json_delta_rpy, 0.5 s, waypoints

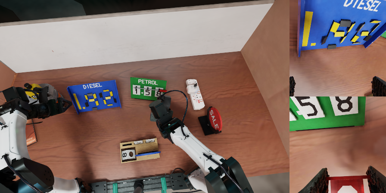R 341 -140 115, 65 1 -76, -18 -97 -16, 43. L 378 318 204, 45 -45 -77, -6 -88 47, 80. Camera 49 -50 878, 45 -3 -89, -10 -99 -2

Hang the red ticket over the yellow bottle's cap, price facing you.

{"right": {"position": {"x": -11.0, "y": 30.0, "z": 29.8}, "rotation": {"roll": -0.3, "pitch": -7.9, "yaw": 17.4}, "grip": 0.34}, "left": {"position": {"x": -25.5, "y": -81.4, "z": 22.8}, "rotation": {"roll": -16.1, "pitch": 3.0, "yaw": -8.2}, "grip": 0.83}}
